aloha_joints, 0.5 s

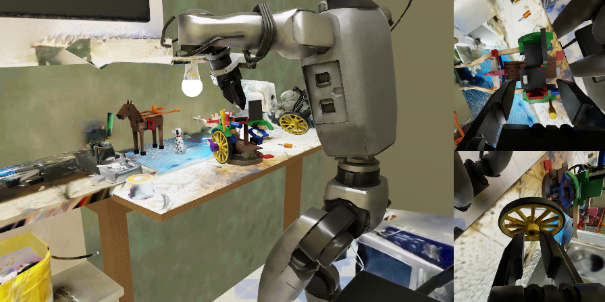R joints -62 -96 94 -16 -20 -35 0, 181 -152 86, 18 64 -75, 53 58 62, 18. L joints -89 70 -72 -26 -34 35 -59, 231 54 152, -6 -43 -90, -91 39 -12, 56. Camera -363 749 302, 64 -71 -29, -74 -67 0
[-1.561, 1.226, -1.255, -0.462, -0.590, 0.605, -1.026, 0.69, -1.080, -1.670, 1.638, -0.276, -0.352, -0.609, -0.008, 0.23]

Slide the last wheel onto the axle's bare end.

[-1.667, 1.038, -1.285, -0.306, -0.650, 0.844, -1.105, 0.70, -1.009, -1.553, 1.689, -0.238, -0.038, -0.605, -0.029, 0.00]
